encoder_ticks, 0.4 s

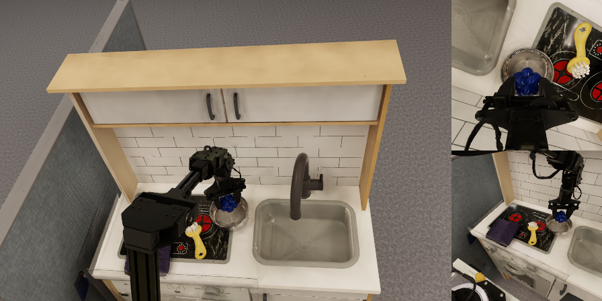R joints -10 25 0 2 68 -39, 365 -69 67, -3 1 -100, -44 90 2, 39. Camera -192 -257 882, 65 20 -74, 15 -98 -13
1930,2338,2045,2071,2824,1603,39

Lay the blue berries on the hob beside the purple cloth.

1933,2334,2043,2070,2826,1607,0
